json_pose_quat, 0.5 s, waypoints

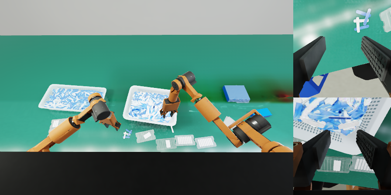R 438 -131 128, 1 0 -100, 19 -98 0, 40. L 350 204 154, 0 0 -100, -30 -96 0, 54. Base. Camera 60 0 944, 53 0 -85, 0 -100 0
{"right": {"position": [0.438, -0.131, 0.128], "rotation": [0.002, 0.995, 0.098, 0.004], "gripper": 0.040}, "left": {"position": [0.350, 0.204, 0.154], "rotation": [0.001, 0.989, -0.150, 0.001], "gripper": 0.054}, "base": [0.000, 0.000, 0.000]}

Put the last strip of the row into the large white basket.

{"right": {"position": [0.393, -0.156, 0.126], "rotation": [0.004, 0.995, 0.099, -0.001], "gripper": 0.034}, "left": {"rotation": [0.000, 0.989, -0.150, 0.001]}}
